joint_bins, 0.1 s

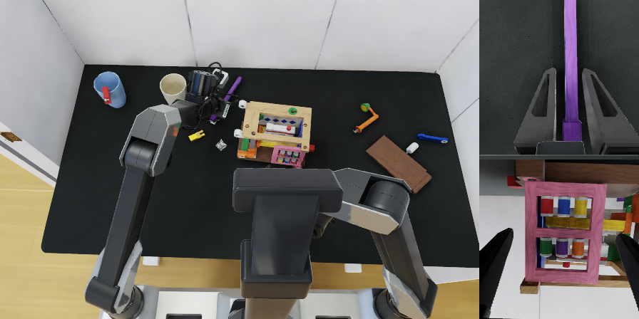R joints 59 122 -39 -43 -61 -143, 311 -75 86, 86 -11 -50, 13 99 0, 94. L joints -20 143 -104 -2 -3 8, 565 110 28, 60 -32 -74, -46 -89 1, 26. Camera -30 40 968, 39 1 -92, 1 -100 -1

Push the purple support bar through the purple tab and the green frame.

128 128 128 128 128 128 255 128 130 124 130 128 128 69
